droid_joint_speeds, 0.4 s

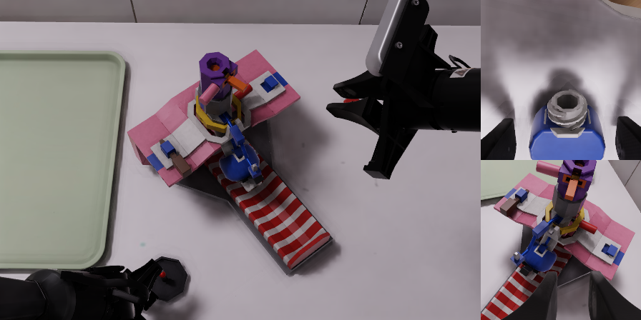R joints 14 82 -64 45 49 -83, 324 -106 279, 37 68 -64, 92 -35 17, 18. L joints -55 97 -26 23 28 53, 136 174 19, 12 14 -98, -77 64 0, 59. Camera -28 -8 864, 43 2 -90, 2 -100 -1

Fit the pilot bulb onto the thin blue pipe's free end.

[0.00, 0.00, 0.00, 0.00, 0.00, 0.00, 0.81, 0.01, 0.00, 0.01, -0.01, -0.01, 0.02, 0.68]
